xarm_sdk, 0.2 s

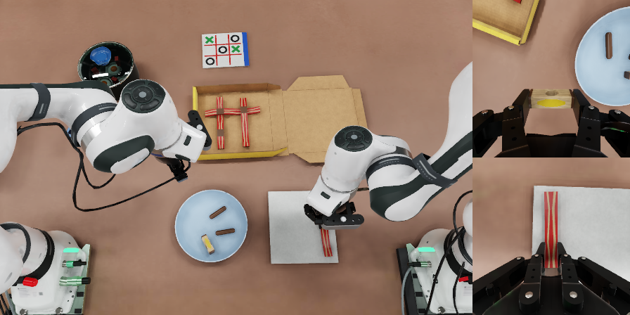R 88 -212 30, -29 -1 -96, -4 100 0, 19. L 210 177 155, 0 0 -100, -91 -42 0, 52. Camera -108 16 1032, 36 1 -93, 0 -100 -1
right.set_servo_cartesian([88.4, -211.6, 29.8, 179.8, -17.1, -177.5])
right.set_gripper_position(187)
left.set_servo_cartesian([210.4, 177.1, 155.0, -179.8, 0.1, -65.4])
left.set_gripper_position(503)

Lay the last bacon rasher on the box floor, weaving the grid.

right.set_servo_cartesian([89.2, -212.4, 35.1, 180.2, -17.4, -177.6])
right.set_gripper_position(4)
left.set_gripper_position(114)
